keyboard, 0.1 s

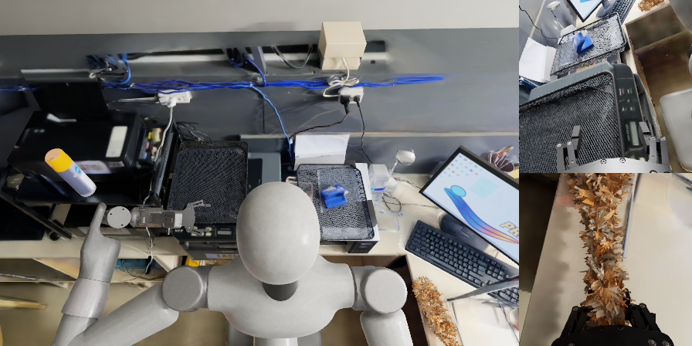R 674 1219 -27, 20 82 53, 90 -37 22, 31. L -192 888 404, 85 48 21, -2 42 -91, 70. Camera 1277, -2 84 54, 100 2 0

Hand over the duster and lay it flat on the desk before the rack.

R> r6 x31
